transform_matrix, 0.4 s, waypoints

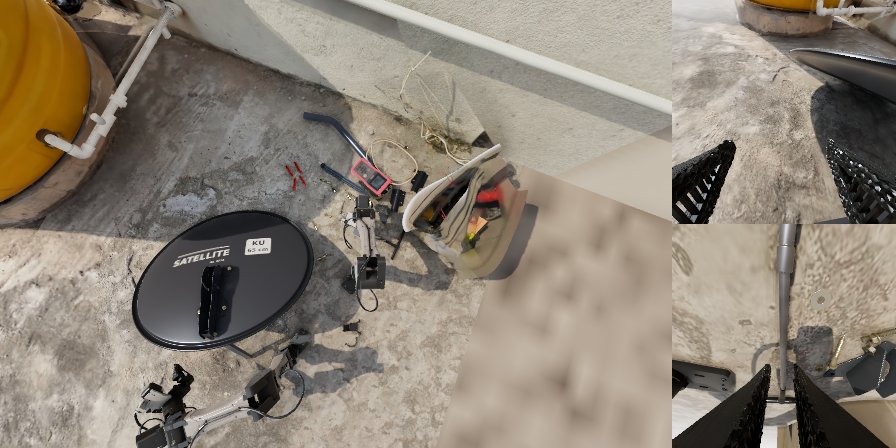R 119 -395 51, -18 -5 -98, 30 -95 0, 26. L 278 497 297, 83 -4 -55, -1 -100 4, 94. Camera 95 -166 1301, 12 -12 -99, -74 -68 0
right matrix: 0.938 0.297 -0.178 0.119 0.292 -0.955 -0.054 -0.395 -0.186 -0.001 -0.983 0.051; gripper: 0.026
left matrix: 0.554 -0.015 0.833 0.278 0.027 -0.999 -0.036 0.497 0.832 0.042 -0.553 0.297; gripper: 0.094

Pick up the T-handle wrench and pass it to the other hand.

right matrix: 0.941 0.296 -0.166 0.121 0.293 -0.955 -0.042 -0.395 -0.171 -0.009 -0.985 0.014
left matrix: 0.553 -0.016 0.833 0.278 0.026 -0.999 -0.036 0.497 0.833 0.042 -0.552 0.297
